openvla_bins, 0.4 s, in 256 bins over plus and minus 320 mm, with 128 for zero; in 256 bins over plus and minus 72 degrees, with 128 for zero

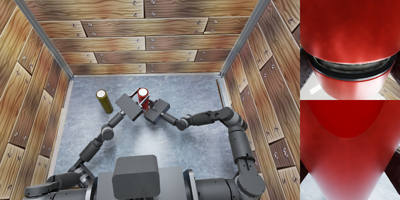R -40 24 1141, -73 -41 55, 65 -67 36, 65. L -42 -39 1026, 70 -70 14, -69 -63 36, 68. Camera 1117, -1 -49 -87

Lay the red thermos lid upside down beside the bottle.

128 128 128 128 128 128 155 128 125 124 128 128 128 154
